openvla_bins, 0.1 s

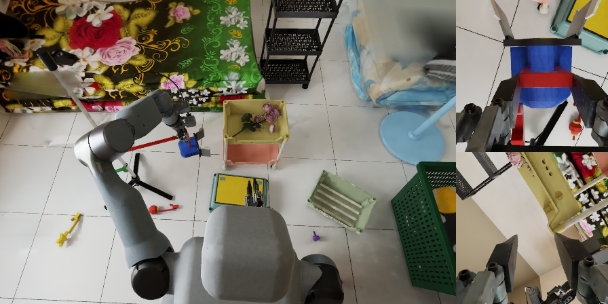R 105 129 1238, -5 -90 43, -52 39 76, 37. L -182 -63 1294, 22 38 90, 30 85 -44, 44. Camera 1535, 2 -45 -89

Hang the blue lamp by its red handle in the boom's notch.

128 128 128 128 128 128 93 126 126 129 128 127 127 0
